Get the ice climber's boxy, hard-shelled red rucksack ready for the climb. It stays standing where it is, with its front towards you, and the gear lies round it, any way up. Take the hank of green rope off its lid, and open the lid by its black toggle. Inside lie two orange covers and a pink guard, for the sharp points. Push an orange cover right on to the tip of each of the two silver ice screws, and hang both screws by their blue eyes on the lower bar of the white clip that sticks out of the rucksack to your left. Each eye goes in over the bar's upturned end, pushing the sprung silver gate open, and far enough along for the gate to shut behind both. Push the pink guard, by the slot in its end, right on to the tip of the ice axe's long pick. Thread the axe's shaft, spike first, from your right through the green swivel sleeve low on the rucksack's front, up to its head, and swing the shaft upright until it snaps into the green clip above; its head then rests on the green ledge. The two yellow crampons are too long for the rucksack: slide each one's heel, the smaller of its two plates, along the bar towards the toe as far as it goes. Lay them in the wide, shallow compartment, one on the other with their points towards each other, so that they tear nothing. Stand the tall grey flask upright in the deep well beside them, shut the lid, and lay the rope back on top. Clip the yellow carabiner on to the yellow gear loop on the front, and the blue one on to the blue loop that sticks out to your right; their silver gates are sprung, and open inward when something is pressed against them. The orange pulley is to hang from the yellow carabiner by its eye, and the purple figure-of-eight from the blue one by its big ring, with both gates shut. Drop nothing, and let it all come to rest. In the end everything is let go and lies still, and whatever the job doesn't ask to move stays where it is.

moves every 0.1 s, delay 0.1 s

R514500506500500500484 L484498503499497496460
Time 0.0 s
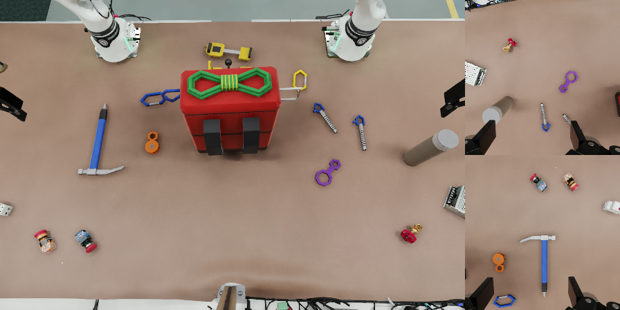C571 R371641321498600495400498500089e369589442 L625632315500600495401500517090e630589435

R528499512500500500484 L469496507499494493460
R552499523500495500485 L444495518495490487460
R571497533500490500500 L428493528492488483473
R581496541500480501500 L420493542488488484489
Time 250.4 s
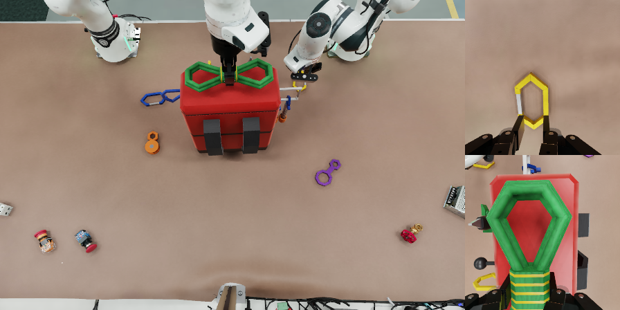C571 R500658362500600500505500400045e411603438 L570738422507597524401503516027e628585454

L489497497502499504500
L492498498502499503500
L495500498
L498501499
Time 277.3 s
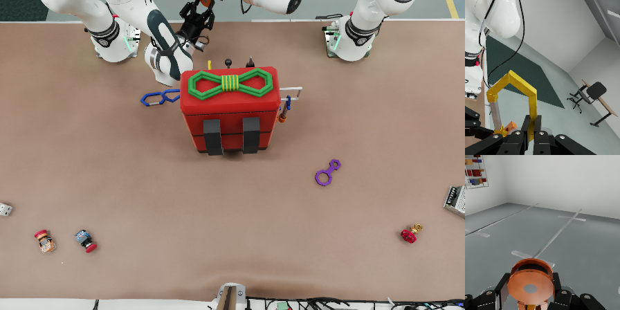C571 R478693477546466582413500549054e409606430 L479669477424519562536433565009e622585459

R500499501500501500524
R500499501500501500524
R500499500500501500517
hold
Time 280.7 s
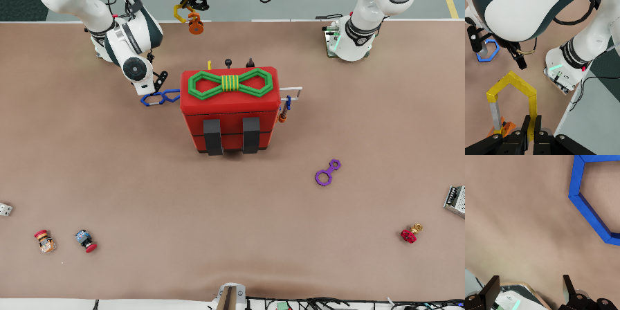C571 R405745427475585547454533417078e382589448 L460675443442581511445452568009e607589457

R491490437475461489500 L492514442492473482491
R497484442477462491500 L494515442491472483491
R500481446479463492500 L494515443489471483491
R501480456483468494500 L494517446488471485491
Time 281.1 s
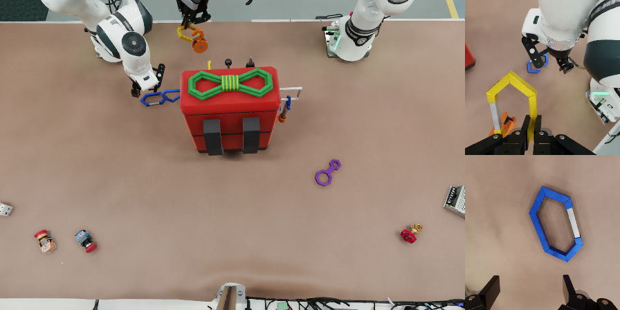C571 R404743409472595513492512401078e374587455 L462679423460591486419472551009e601591455

R502482464487473496500 L494518448487471486491
R500487477492482498500 L494519452486471488491
R499491486495489500500 L494520454485470489491
R498495490497494501500 L493520461484472491491
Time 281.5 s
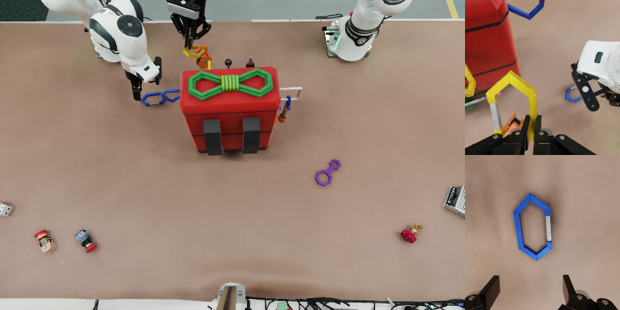C571 R405739402475597499511502401078e369586460 L465683408479592466404489527009e593595455

R497496492498496502500 L492520467483474492491
R497497492498496502500 L490520476486479494491
R497497492498496502500 L489519483488484496491
R498497493499497501500 L488514491493491498491
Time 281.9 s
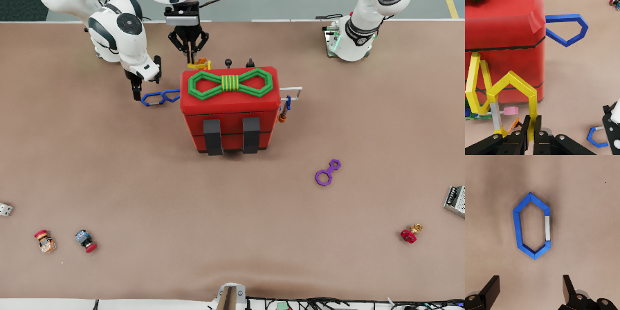C571 R404739402475597497515501401078e368586460 L466689396500585447400499498009e581602457

R499497494 L490509496496496499491
R500497495 L492504500
R501498496 L494502502
R501499498 L494502503
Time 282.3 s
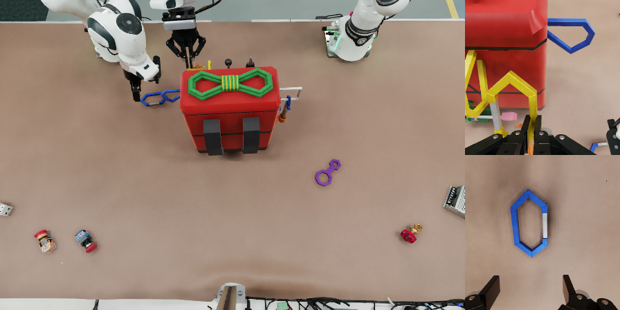C571 R404738400475597496516500401078e368586461 L465690394503583444400499494009e577605457

L494503504
L495504504
L495505503
L497504502
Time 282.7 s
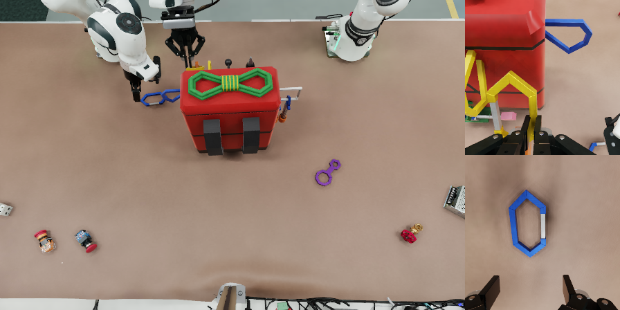C571 R404738400475597496516500401078e368586461 L464690395503583444400499494009e577606458

L498502500
hold
hold
hold
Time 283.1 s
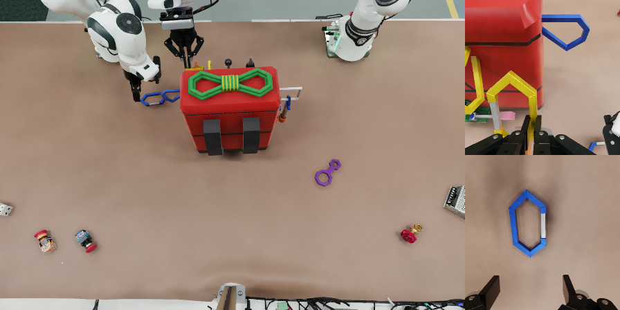C571 R404738400475597496516500401078e368586461 L464691395503583444400500494009e576607458

hold
hold
hold
hold
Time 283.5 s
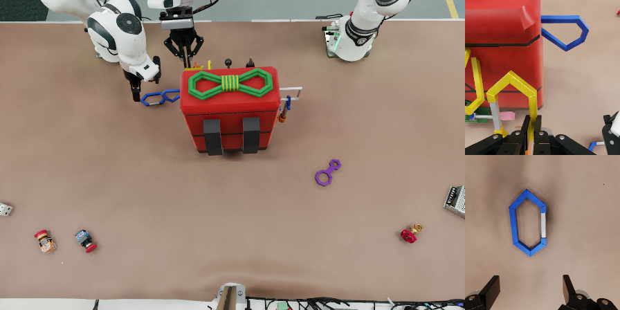C571 R404738400475597496516500401078e368586461 L463691395503583444400500495009e576607458

hold
hold
hold
hold
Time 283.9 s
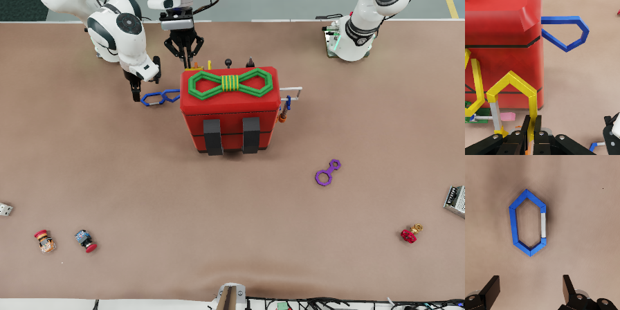C571 R404738400475597496516500401078e368586461 L464691395503583444400500495009e576607458

L501500502
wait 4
L507499501501500500491
L512499502502500500491
L518500503503499500491
L522501503504499501491
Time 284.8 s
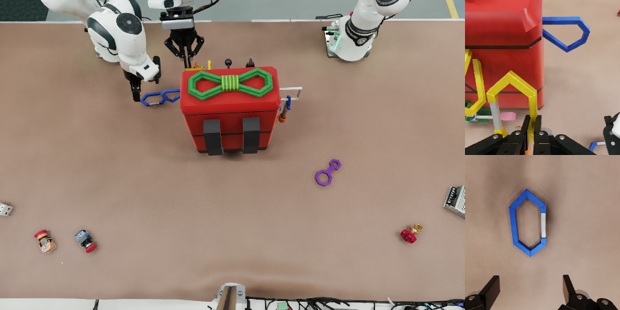C571 R404738400475597496516500401078e368586461 L465690395503583444400500495009e577605457

L524502505504500501491
L525504506503500501491
L524505508503500502491
L524507508
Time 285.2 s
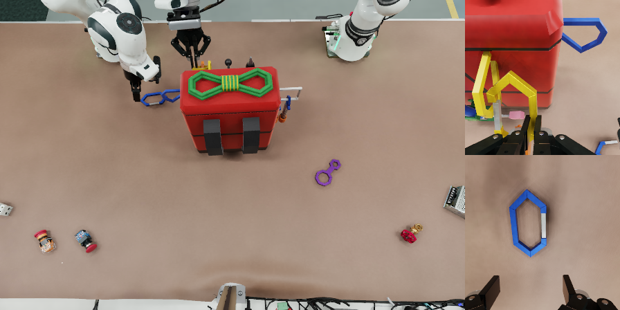C571 R404738400475597496516500401078e368586461 L471690395504584447400501494009e581602457

L518506506
L512505504
L508507506
L505510508
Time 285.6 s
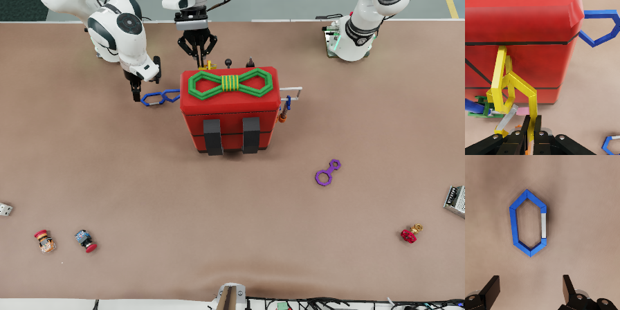C571 R404738400475597496516500401078e368586460 L475691397503586448400501495009e585599457

L504513509
L504514510
L503510507
L502506504498499502491
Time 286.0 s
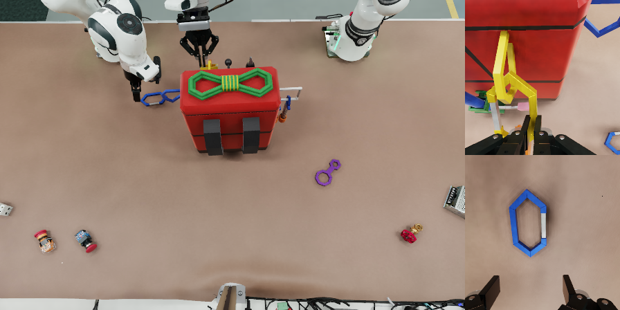C571 R404738400474597496516500401078e368586460 L476695400504586449400501495009e585599457

L501502501498499502491
L500501500498499502491
L501505498494499502491
L502509497489499502491
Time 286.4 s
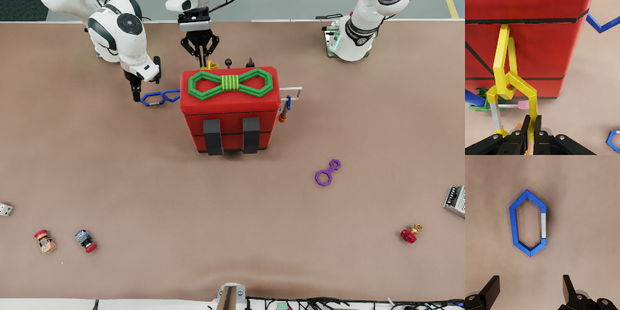C571 R404738400474597496516500401078e368586460 L476695400504586448400501494009e585599457

L502512495485500501491
L502514493483500500491
L500514490481500500491
L498514486480500500491
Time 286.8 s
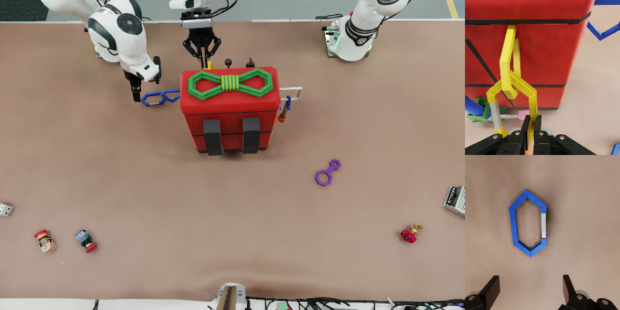C571 R404738400474597496516500401078e368586460 L477697399503577437400500495009e584600459

L497512488484499500491
L498510488485499500491
L498507487485499499491
L500505487484498499491
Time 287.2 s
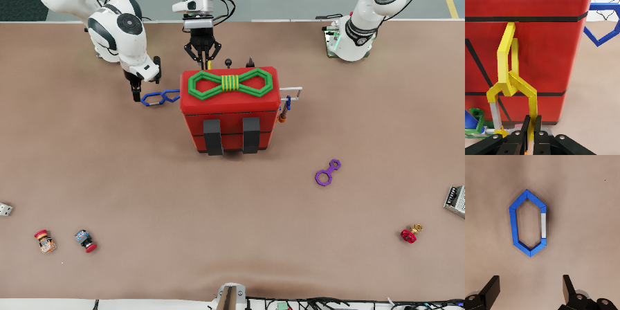C571 R404738400474597496516500401078e368586460 L477700396503565424400499496009e581602462

L500505488483498499491
L499505488482499499491
L498505489483499500491
L498504491487499500491
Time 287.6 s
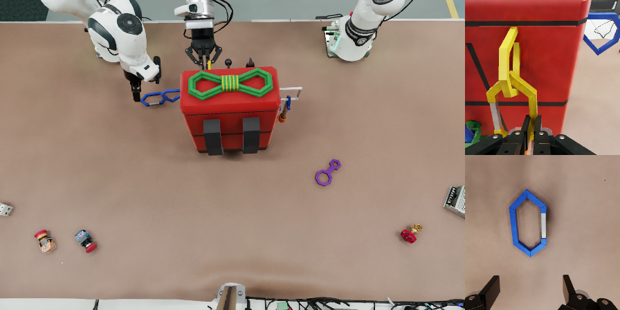C571 R404738400474597496516500401078e368586460 L477701393503554416400499496009e578604464

L498503493492499500491
L498501494495499500491
L498501495496498500491
L498501495497498500491
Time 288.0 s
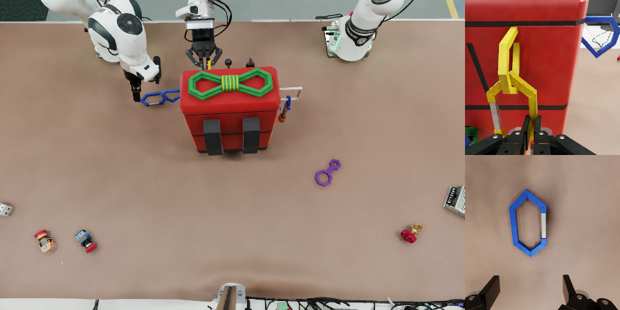C571 R404738400474597496516500401078e368586460 L477702392503550413400499496009e576606466

L498501495497498500491
L498501496497499500491
L498501496
L498501497
